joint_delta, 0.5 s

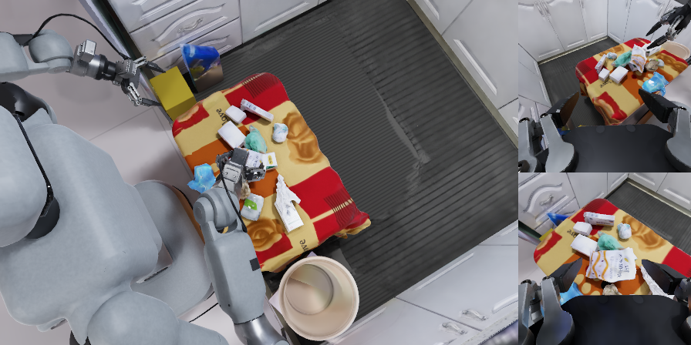R joints -27 48 -45 126 81 -41 52, 366 37 673, 47 39 -79, 65 -76 1, 100. L joints 149 -46 -78 -126 -42 0 30, 252 330 728, 65 -43 -62, -55 -83 0, 100. Camera 269 -211 1700, 10 18 -98, 87 -50 0

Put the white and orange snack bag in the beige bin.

R813490235475480497315500
